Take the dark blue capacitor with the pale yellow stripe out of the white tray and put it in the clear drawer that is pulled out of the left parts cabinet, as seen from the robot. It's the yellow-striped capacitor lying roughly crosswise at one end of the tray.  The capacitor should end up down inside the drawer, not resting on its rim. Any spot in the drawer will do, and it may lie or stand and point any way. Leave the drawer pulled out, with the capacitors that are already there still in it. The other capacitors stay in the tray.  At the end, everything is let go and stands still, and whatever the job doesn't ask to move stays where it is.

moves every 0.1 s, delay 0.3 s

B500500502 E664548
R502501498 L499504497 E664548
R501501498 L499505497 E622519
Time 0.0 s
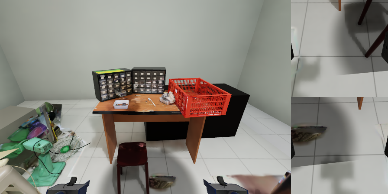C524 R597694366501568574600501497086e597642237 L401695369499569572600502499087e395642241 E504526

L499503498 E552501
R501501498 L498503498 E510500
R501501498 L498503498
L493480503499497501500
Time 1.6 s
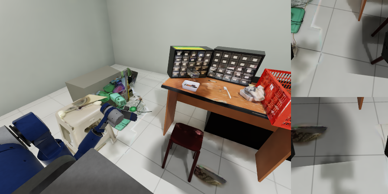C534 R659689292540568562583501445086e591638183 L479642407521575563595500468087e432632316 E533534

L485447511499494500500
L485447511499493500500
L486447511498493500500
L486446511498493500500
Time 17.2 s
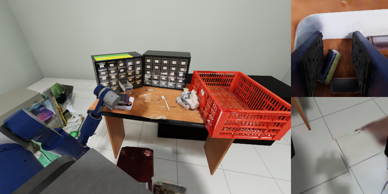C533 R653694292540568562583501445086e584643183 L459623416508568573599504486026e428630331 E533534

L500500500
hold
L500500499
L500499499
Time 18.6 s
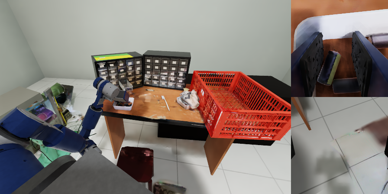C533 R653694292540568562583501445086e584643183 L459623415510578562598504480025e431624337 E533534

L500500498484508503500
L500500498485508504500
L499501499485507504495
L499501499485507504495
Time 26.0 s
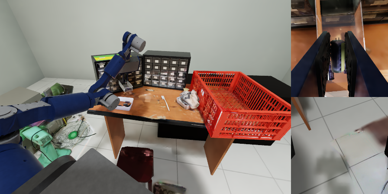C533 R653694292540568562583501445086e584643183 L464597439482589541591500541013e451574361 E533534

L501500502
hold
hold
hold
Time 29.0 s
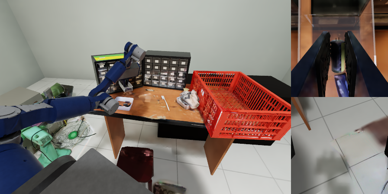C533 R653694292540568562583501445086e584643183 L463609444480589541589499545013e450579361 E533534

L500500500500501500514
L500500500500501500509
hold
hold
hold
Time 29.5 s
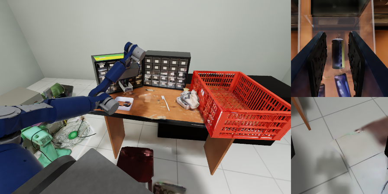C533 R653694292540568562583501445086e584643183 L463609444480589541589499545022e449580361 E533534

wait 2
L501486498
L502472496
L506459491
L509454485
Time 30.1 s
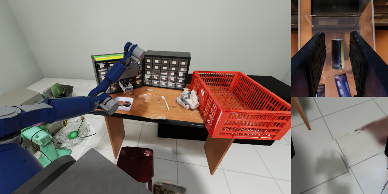C533 R653694292540568562583501445086e584643183 L463608444481589541590499545022e450578361 E533534

L514457475501500501540
L517464468501500501540
L511481480500500500540
L503494495500500499525
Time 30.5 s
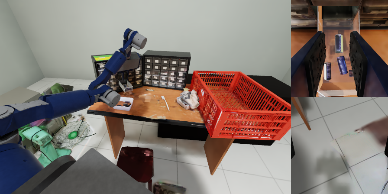C533 R653694292540568562583501445086e584643183 L465592438480589541589499545033e452570361 E533534

L500500500500500500509
hold
hold
hold
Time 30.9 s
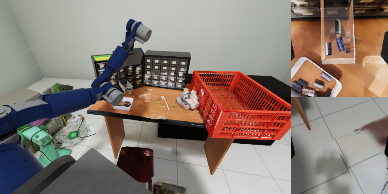C533 R653694292540568562583501445086e584643183 L469585432480589541590499544085e456567360 E533534

hold
hold
hold
hold
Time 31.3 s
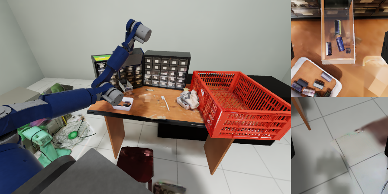C533 R653694292540568562583501445086e584643183 L469585432480589541590499544086e456567360 E533534

hold
hold
hold
hold
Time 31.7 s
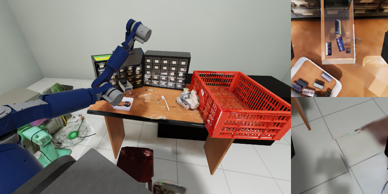C533 R653694292540568562583501445086e584643183 L469585432480589541590499544086e456567360 E533534

hold
hold
hold
hold
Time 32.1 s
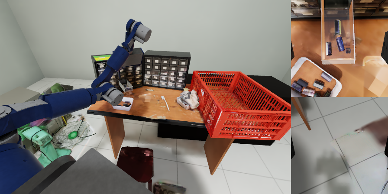C533 R653694292540568562583501445086e584643183 L469585432480589541590499544086e456567360 E533534

done
